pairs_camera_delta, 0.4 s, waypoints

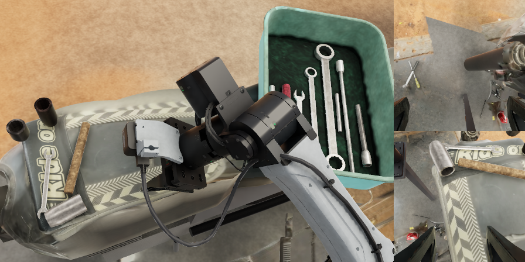R -79 65 584, -76 38 53, -16 -89 43, 52. L -484 138 519, -25 1 97, 96 -15 24, 98. Camera 752, 13 -46 -88

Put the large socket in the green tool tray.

R: position x=-126 y=+54 z=-28 rotation rx=+9.7 ry=-15.7 rz=-18.3 grip=+1 | L: position x=+0 y=+0 z=+0 rotation rx=+0.1 ry=+0.1 rz=-0.1
